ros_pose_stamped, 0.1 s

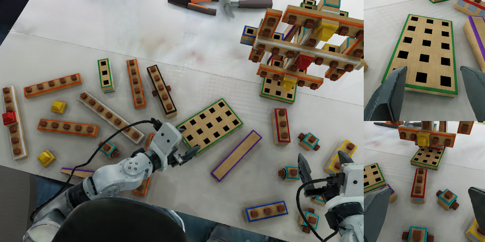R 297 -282 143, 90 28 -32, 29 -96 -1, 82. L 299 0 50, 72 -57 -40, -59 -80 9, 55. Camera 90 -33 687, 37 9 -92, 24 -97 0
right_pose: {position: {x: 0.2969, y: -0.2820, z: 0.1434}, orientation: {x: -0.804, y: -0.119, z: -0.576, w: 0.090}}
right_gripper: {position: 0.0816}
left_pose: {position: {x: 0.2989, y: 0.0000, z: 0.0502}, orientation: {x: 0.802, y: -0.236, z: 0.509, w: 0.206}}
left_gripper: {position: 0.0552}

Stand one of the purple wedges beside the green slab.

right_pose: {position: {x: 0.2969, y: -0.2822, z: 0.1434}, orientation: {x: -0.804, y: -0.119, z: -0.576, w: 0.089}}
right_gripper: {position: 0.0824}
left_pose: {position: {x: 0.2684, y: -0.0558, z: 0.0570}, orientation: {x: 0.777, y: -0.290, z: 0.512, w: 0.223}}
left_gripper: {position: 0.0556}
